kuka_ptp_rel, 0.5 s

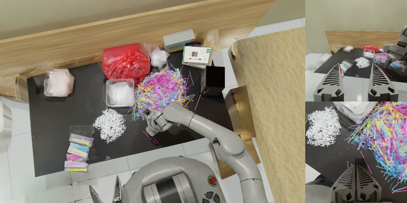R joints 14 -20 -78 -62 118 -66 -42, 520 -23 19, 4 16 -99, 39 -91 -13, 2. L joints 127 -17 -7 -163 5 17 -19, 333 264 238, 92 1 -38, 0 -100 0, 119. Camera 353 27 1416, 22 -8 -97, -33 -94 0

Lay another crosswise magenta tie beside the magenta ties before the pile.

R: PTP_REL {A1 -6.95, A2 -23.88, A3 0.10, A4 -35.67, A5 -33.54, A6 14.38, A7 24.47}
R: GRIP(16.7)
